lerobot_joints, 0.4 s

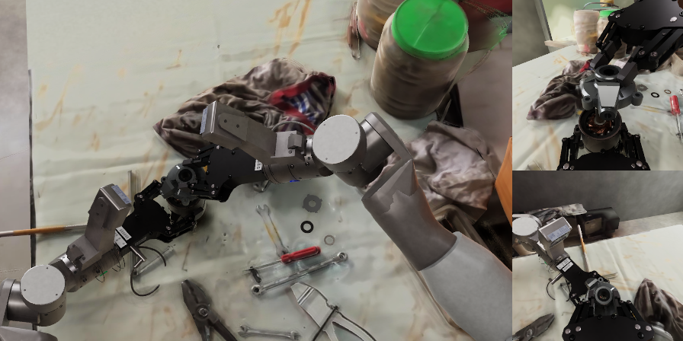R joints 44 14 -39 -80 9 39 52, 512 96 154, 22 81 -54, 96 -27 -1, 30. L joints -13 32 20 -81 -22 5 -45, 518 118 52, 52 -81 -27, -84 -54 0, 61. Camera 110 61 1043, 40 -6 -91, -16 -99 0
{"right_j1.pos": 43.9, "right_j2.pos": 13.7, "right_j3.pos": -39.2, "right_j4.pos": -80.4, "right_j5.pos": 8.9, "right_j6.pos": 39.5, "right_j7.pos": 51.5, "right_grip.pos": 42, "left_j1.pos": -12.5, "left_j2.pos": 32.2, "left_j3.pos": 20.2, "left_j4.pos": -81.3, "left_j5.pos": -22.1, "left_j6.pos": 4.8, "left_j7.pos": -44.8, "left_grip.pos": 87}

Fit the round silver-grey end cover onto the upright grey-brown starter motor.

{"right_j1.pos": 46.5, "right_j2.pos": 12.1, "right_j3.pos": -40.0, "right_j4.pos": -75.6, "right_j5.pos": 9.0, "right_j6.pos": 36.2, "right_j7.pos": 53.4, "right_grip.pos": 0, "left_j1.pos": -12.5, "left_j2.pos": 32.2, "left_j3.pos": 20.2, "left_j4.pos": -81.3, "left_j5.pos": -22.1, "left_j6.pos": 4.8, "left_j7.pos": -44.8, "left_grip.pos": 29}
